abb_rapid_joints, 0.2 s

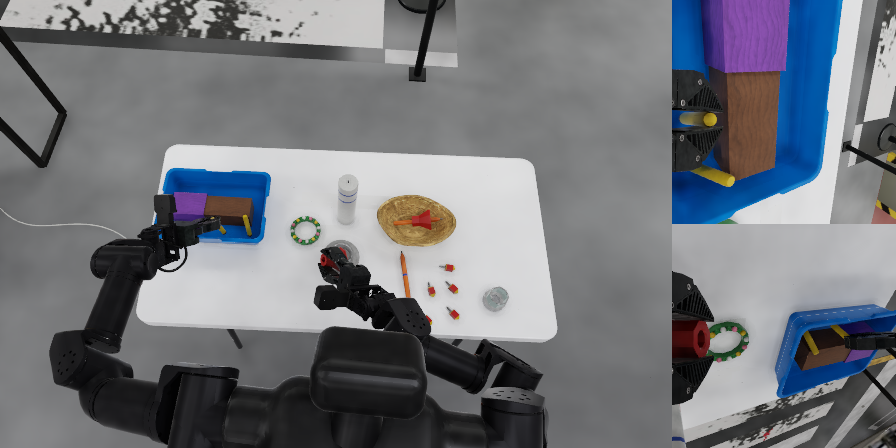R joints -23 -27 65 -124 31 55 28, 429 90 149, 60 53 -59, 75 -11 66, 33. L joints -11 61 -12 -82 69 41 -12, 538 426 90, 63 -30 -72, -12 -95 29, 14. Camera -26 35 1298, 44 3 -90, 9 -100 1
T_ROB_R: MoveAbsJ [-23.0,-27.1,64.9,-124.0,30.8,54.6,27.7], vmax, fine, tool0;
T_ROB_R: g_MoveTo 32.7;
T_ROB_L: MoveAbsJ [-11.4,60.7,-11.6,-82.3,68.6,41.3,-12.5], vmax, fine, tool0;
T_ROB_L: g_MoveTo 13.6;

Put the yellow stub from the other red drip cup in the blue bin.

T_ROB_R: g_MoveTo 18.1;
T_ROB_L: MoveAbsJ [-12.0,59.9,-12.4,-81.0,67.4,40.5,-13.2], vmax, fine, tool0;
T_ROB_L: g_MoveTo 0.2;
